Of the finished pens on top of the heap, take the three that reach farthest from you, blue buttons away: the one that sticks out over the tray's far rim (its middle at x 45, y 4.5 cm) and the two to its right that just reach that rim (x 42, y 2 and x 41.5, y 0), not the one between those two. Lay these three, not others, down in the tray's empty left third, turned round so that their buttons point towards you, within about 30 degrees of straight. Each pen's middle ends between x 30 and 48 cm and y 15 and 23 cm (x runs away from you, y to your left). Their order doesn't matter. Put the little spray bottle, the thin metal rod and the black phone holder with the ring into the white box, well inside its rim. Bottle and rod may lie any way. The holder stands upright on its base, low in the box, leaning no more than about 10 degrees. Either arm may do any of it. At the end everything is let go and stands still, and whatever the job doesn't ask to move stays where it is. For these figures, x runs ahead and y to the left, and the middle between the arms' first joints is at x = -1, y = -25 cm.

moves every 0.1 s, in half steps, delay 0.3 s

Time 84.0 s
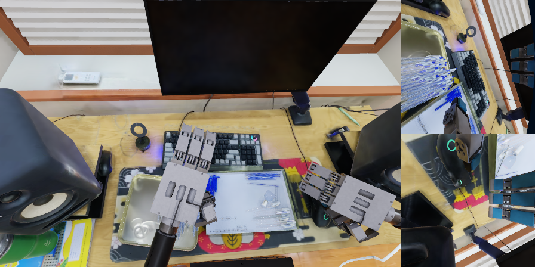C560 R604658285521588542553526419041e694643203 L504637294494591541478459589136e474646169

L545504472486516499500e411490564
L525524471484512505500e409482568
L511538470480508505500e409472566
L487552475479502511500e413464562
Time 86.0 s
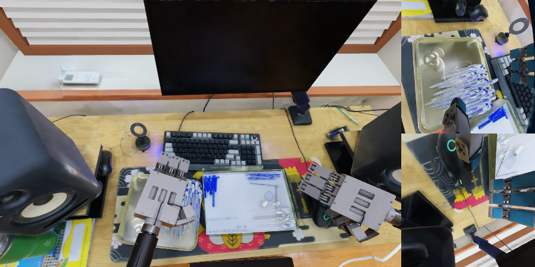C560 R604658285521588542553526419041e694643203 L486660281479598496471498596136e410620210

L508510502494492504500
L518514505490486506500
L522520507486480507500e566512543
L522514507490484504500e552502538
L516508505494490504500
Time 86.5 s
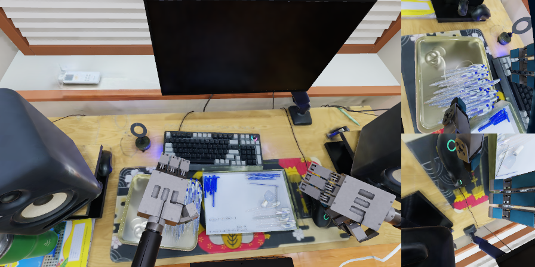C560 R604658285521588542553526419041e694643203 L487662281477597491466501594136e414622212

L508506502496496502500
L504500502
hold
hold
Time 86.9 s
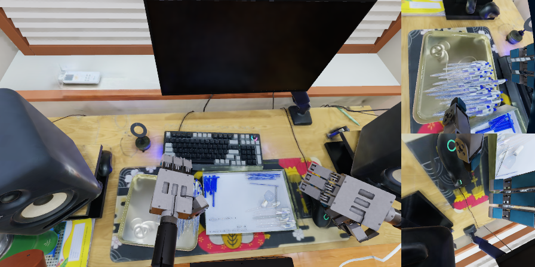C560 R604658285521588542553526419041e694643203 L490665282475595481457506590136e425624218

Le495478520
Le490456540
Le494448544
Le496442546
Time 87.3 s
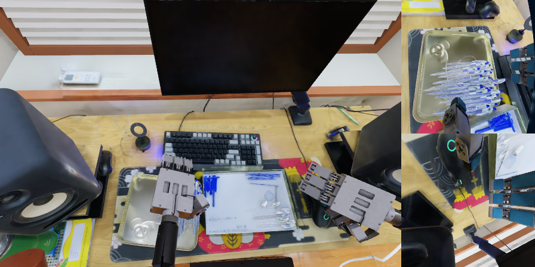C560 R604658285521588542553526419041e694643203 L491665282475595481457507590136e425624219

L496500502e500434552
L492500504e502436548
L490498506
L490498504
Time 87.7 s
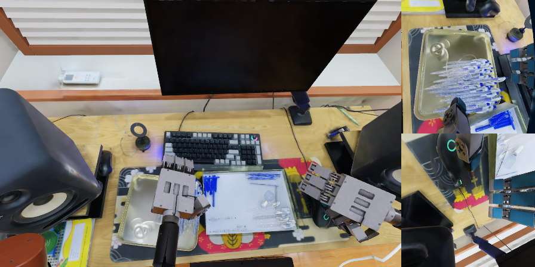C560 R604658285521588542553526419041e694643203 L492665282476595480457508590136e424615226

L492502502
L494502502
hold
hold
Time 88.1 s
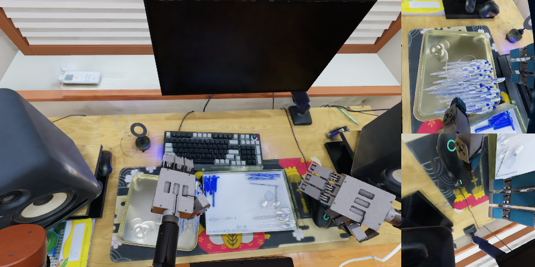C560 R604658285521588542553526419041e694643203 L491665282475595481457507590136e424610230

hold
hold
hold
hold
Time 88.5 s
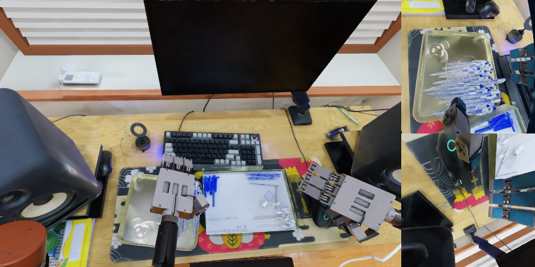C560 R604658285521588542553526419041e694643203 L491665282475595481457507590136e424608231

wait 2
L498502500500502498500
L496502502498504498500
L494502502
L496502502500504498500e485508485
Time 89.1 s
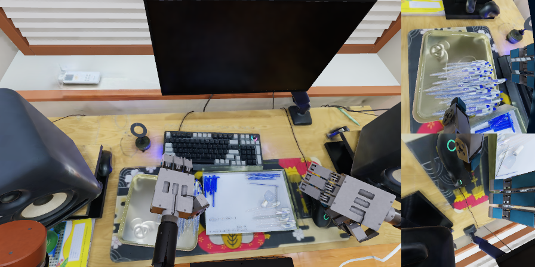C560 R604658285521588542553526419041e694643203 L490665282475595481457507590136e424608232

L496504500e481510483
L494506500498502496500
hold
L498500500500502498500
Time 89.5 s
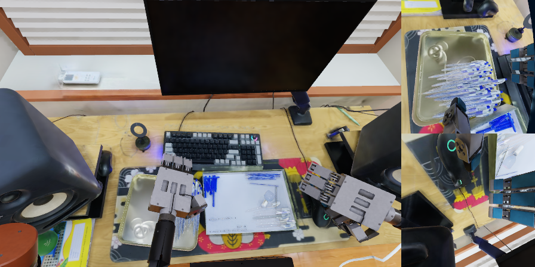C560 R604658285521588542553526419041e694643203 L490665283475595481460508591136e421608230

L498502500500504498500
L496504502
L496504502498504498500
L498504500
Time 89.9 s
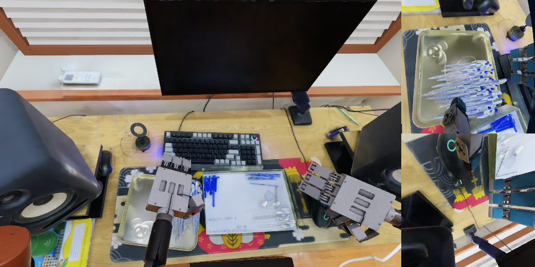C560 R604658285521588542553526419041e694643203 L489666283477595481461509592136e419608229

L496504500e488504489
L496504500500504498500
L496504500
L496504500498502498500
